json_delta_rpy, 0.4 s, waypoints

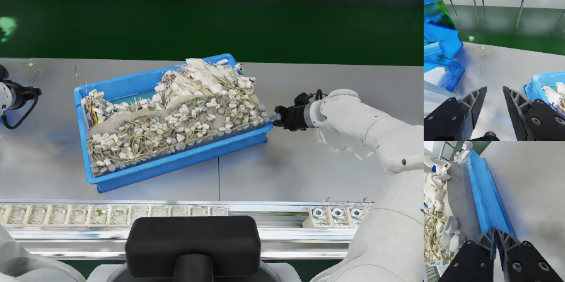R 573 -233 79, 37 61 -70, -1 -75 -66, 0. L 604 548 162, 68 16 -72, 23 -97 0, 31. Camera -5 -6 850, 55 -3 -84, -1 -100 3

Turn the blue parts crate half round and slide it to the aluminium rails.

{"right": {"position": {"x": -24.3, "y": 38.0, "z": -0.4}, "rotation": {"roll": 2.0, "pitch": 1.3, "yaw": 0.4}}, "left": {"position": {"x": -0.1, "y": 0.1, "z": 0.1}, "grip": 0.40}}
